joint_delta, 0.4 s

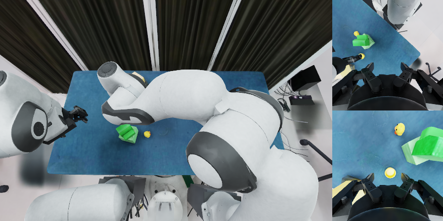R joints 28 35 25 -104 -20 134 139, 412 247 74, 0 -1 -100, -86 52 0, 85. L joints 14 -52 16 -166 14 115 109, 240 389 246, 0 0 -100, -70 71 0, 85. Camera 114 21 851, 37 4 -93, 12 -99 0

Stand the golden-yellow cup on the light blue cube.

R513518495518496503513500 L500500500500500500500499
